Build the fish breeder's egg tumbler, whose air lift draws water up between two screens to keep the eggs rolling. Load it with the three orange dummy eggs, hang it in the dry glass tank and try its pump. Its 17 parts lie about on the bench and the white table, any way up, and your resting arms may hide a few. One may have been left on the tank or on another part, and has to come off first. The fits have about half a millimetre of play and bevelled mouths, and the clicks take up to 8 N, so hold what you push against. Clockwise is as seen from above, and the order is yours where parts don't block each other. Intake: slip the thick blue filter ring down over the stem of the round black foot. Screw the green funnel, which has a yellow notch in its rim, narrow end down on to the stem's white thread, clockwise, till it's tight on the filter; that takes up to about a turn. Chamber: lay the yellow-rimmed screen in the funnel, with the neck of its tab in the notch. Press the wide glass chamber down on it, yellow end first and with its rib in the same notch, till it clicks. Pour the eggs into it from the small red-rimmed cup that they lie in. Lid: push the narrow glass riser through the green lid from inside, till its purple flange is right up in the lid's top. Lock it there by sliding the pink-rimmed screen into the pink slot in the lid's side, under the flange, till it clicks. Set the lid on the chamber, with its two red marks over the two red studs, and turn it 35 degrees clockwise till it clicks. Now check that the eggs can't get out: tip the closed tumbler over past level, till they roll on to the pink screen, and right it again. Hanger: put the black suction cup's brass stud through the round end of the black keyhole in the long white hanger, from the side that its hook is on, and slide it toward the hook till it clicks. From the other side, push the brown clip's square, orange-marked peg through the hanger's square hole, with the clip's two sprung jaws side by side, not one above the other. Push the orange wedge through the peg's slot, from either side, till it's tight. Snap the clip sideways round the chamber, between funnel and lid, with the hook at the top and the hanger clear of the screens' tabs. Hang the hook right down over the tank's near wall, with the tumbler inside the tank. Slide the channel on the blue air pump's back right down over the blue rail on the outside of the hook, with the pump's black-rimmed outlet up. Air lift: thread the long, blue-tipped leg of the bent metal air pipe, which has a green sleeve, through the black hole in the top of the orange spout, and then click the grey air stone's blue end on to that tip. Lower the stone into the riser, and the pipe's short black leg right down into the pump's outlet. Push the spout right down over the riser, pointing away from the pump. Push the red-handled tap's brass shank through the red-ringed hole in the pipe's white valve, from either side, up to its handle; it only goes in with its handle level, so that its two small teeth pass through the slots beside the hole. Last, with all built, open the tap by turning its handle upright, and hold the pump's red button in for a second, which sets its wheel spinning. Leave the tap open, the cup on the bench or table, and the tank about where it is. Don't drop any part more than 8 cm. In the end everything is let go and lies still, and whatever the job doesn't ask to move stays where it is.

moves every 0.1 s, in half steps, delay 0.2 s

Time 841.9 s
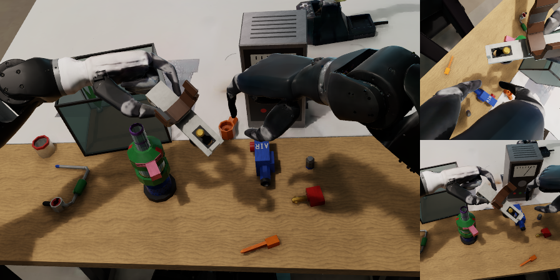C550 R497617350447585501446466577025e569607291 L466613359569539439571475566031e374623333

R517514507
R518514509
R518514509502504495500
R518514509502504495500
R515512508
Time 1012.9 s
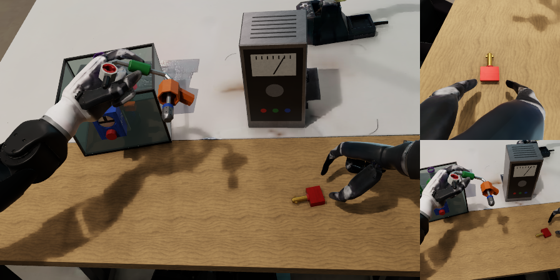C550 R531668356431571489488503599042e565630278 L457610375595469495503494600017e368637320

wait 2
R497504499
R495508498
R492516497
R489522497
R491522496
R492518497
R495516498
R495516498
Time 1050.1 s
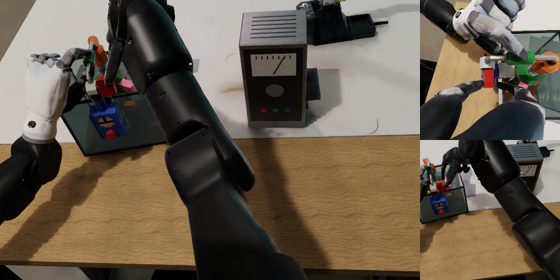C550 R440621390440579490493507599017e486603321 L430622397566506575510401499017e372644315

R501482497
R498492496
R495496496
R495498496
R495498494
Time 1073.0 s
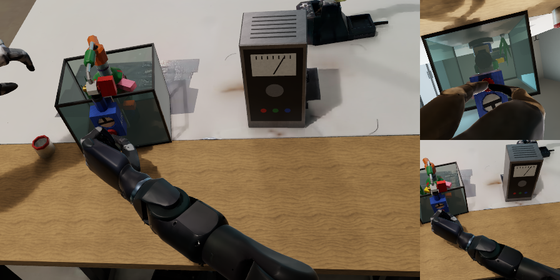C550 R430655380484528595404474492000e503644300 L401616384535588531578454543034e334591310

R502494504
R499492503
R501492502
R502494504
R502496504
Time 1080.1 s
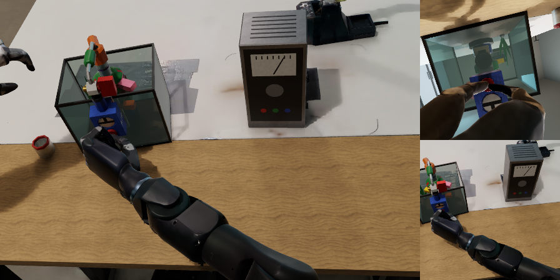C550 R430654380484528595404474492000e504645299 L401616384535588531578454543034e334591310

R497514425502500483500
R498526424503502476500
R501524450501502484500
R500518470501502484500
R503516480505506475500e511486517
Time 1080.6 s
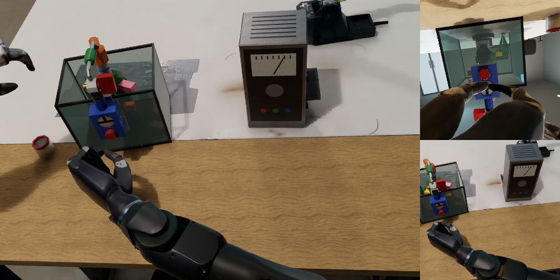C550 R429653366490525596401486493000e508647296 L401616384535588531578454543034e334591310

R502516495508506473500e507474530
R500508513512504471500
R506506529510504477500
R505506527508502485500
R500506521505500488500e496472527
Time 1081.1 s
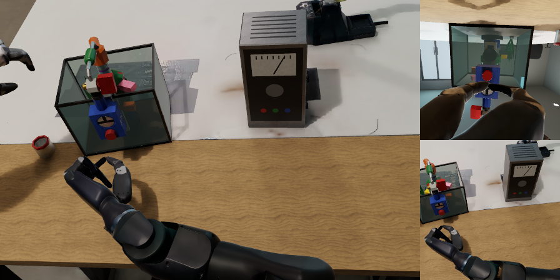C550 R431655369501520598400505500000e509644300 L401616384535588531578454543034e334591310

R499508514504500491500e496472527
R500502513504500491500
R502506512503502492500
R501508511502500495500
R500510509502500495500
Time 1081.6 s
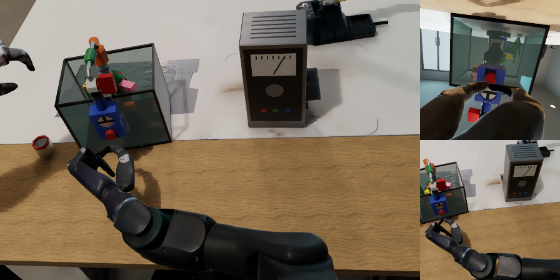C550 R432654374504516599401511502000e508639305 L401616384535588531578454543034e334591310

R499510507e496484514
R496510500e497488511
R497504499
R500508496
R500510496
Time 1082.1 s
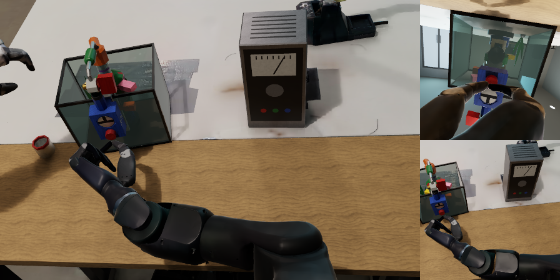C550 R432655376504514599401513503000e507636307 L401616384535588531578454543034e334591310

R500512496
R500512496
R499510494
R500506496
R501504497
hold
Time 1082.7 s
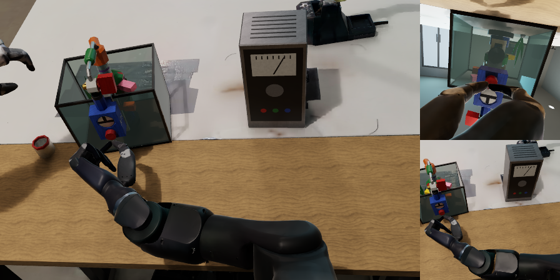C550 R432655376504514599401514502000e507636307 L401616384535588531578454543034e334591310

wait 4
R499500503
R498498505497500499500
R497494508495500498500
R495494512495500498500
R495488516496500500500
R492488515496500500500
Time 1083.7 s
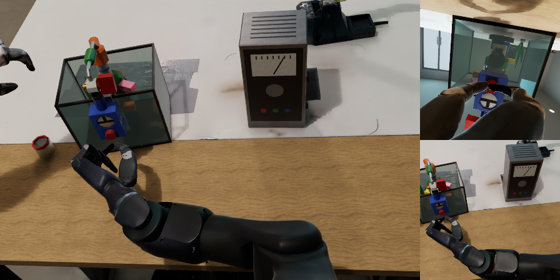C550 R432656377505518598401515502000e507636308 L401616384535588531578454543034e334591310

R496490518
R493492517
R495494516
R495494516
R496492514
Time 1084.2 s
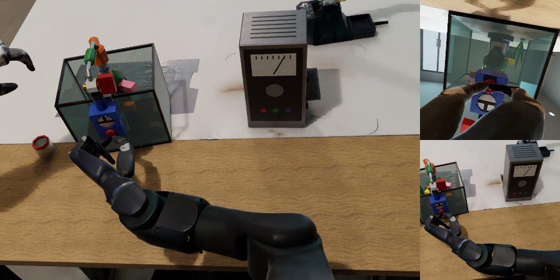C550 R431656380505520598401515502000e505634309 L401616384535588531578454543034e334591310

R498490513
R498488510
R497486508
R499486507
R499486507
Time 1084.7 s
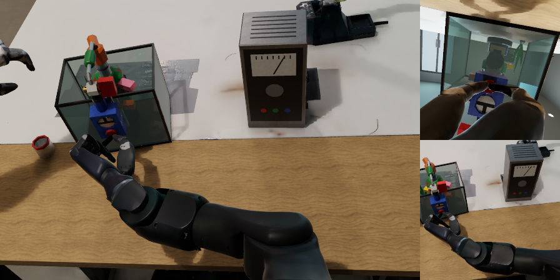C550 R431656381505521598401516502000e504633309 L401616384535588531578454543034e334591310

R499486507
R499488507
R499488507
R498488505
R498488505
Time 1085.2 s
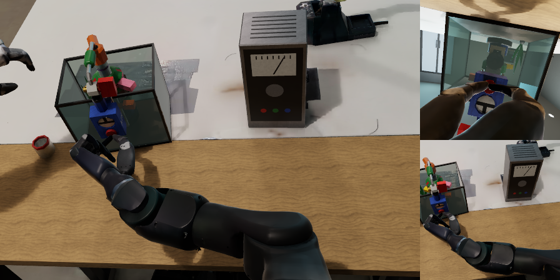C550 R431656381505521598401516502000e504633309 L401616384535588531578454543034e334591310

R498488505
R498486505
R498486505
R498488505
R498488505
R498488505
R498488505
R498488505
R498488505
R498486505
R498488505
R498488505
R498488505
R498488505
R499488507
R498488505
R498486505
R498488505
R498488505
R500488504
R499488503
R500488500
R501490497
R501492497
R502494499
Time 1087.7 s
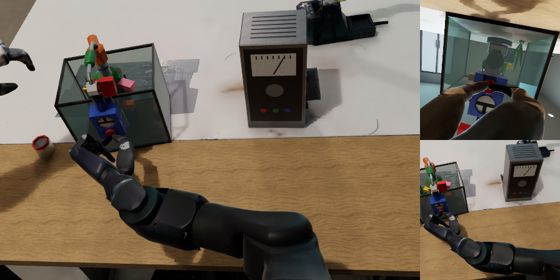C550 R431656380505521598401515501000e504633309 L401616384535588531578454543034e334591310

R501496502
R501496502
R501496502
R501496502
R501496502
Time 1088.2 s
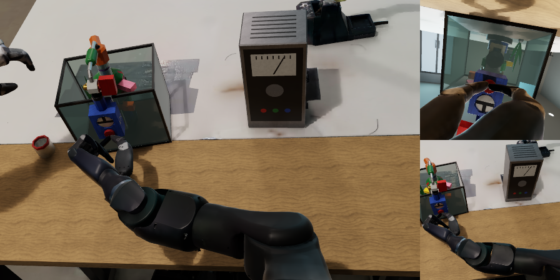C550 R430656380504521598401515501000e504633309 L401616384535588531578454543034e334591310

R501496502
R501496502
R501496502
hold
hold
